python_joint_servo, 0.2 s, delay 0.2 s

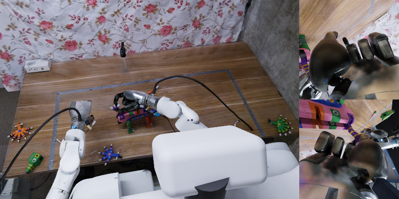R joints -44 -19 -39 -111 -27 -19 25, 488 174 177, -15 83 -54, -98 -18 -2, 9, tips 4 -162 234, 5 -179 236, 9 -149 145, 31 -152 139, 49 -153 126. L joints 81 42 -1 -124 64 13 -11, 523 298 124, 45 -7 -89, 88 22 43, 21, tips -31 155 225, -30 185 222, -17 158 128, 3 162 122, 21 171 111. Camera -174 120 1060, 61 -9 -78, -15 -99 0
right.servo_j([-0.760, -0.332, -0.684, -1.946, -0.480, -0.329, 0.438])
right.gripper.move(0.009)
right.move_thumb(0.004, -0.162, 0.234)
right.move_index(0.005, -0.179, 0.236)
right.move_middle(0.009, -0.149, 0.145)
right.move_ring(0.031, -0.152, 0.139)
right.move_little(0.049, -0.153, 0.126)
left.servo_j([1.421, 0.729, -0.021, -2.161, 1.114, 0.228, -0.190])
left.gripper.move(0.021)
left.move_thumb(-0.031, 0.155, 0.225)
left.move_index(-0.030, 0.185, 0.222)
left.move_middle(-0.017, 0.158, 0.128)
left.move_ring(0.003, 0.162, 0.122)
left.move_little(0.021, 0.171, 0.111)

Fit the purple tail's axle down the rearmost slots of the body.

right.servo_j([-0.653, -0.307, -0.817, -1.997, -0.660, -0.534, 0.572])
right.gripper.move(0.000)
left.gripper.move(0.024)
left.move_thumb(-0.031, 0.156, 0.224)
left.move_index(-0.030, 0.185, 0.221)
